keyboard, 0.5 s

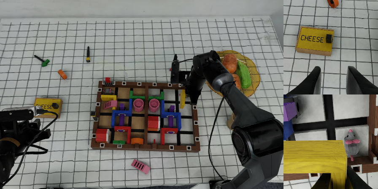R 193 753 356, 0 100 4, 11 -4 99, 12. L -311 631 194, -5 74 67, 100 0 8, 24. Camera 866, 2 91 42, 100 -2 0

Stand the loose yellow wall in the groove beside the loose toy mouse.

R> a1 f11 s2 k2 q1 l1 x12 L> x1
